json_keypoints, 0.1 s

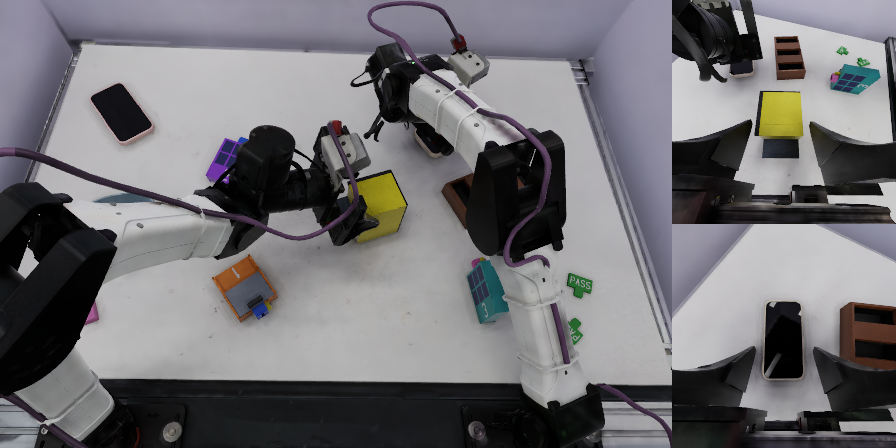R 538 -227 49, 43 -75 -50, -86 -51 3, 95. L 338 -53 107, 31 -90 -30, -94 -33 3, 95. Camera -2 8 698, 44 -3 -90, 0 -100 3
{"right": {"points": [486.8, -137.2, 109.8, 587.6, -197.9, 47.8, 489.1, -256.5, 51.0]}, "left": {"points": [301.2, 55.3, 142.6, 284.4, -72.1, 108.6, 392.5, -33.8, 105.2]}}

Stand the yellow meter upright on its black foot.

{"right": {"points": [485.9, -136.8, 117.2, 587.9, -196.2, 55.9, 489.3, -255.3, 57.0]}, "left": {"points": [303.1, 51.4, 147.6, 287.2, -76.5, 114.6, 395.3, -38.2, 113.5]}}
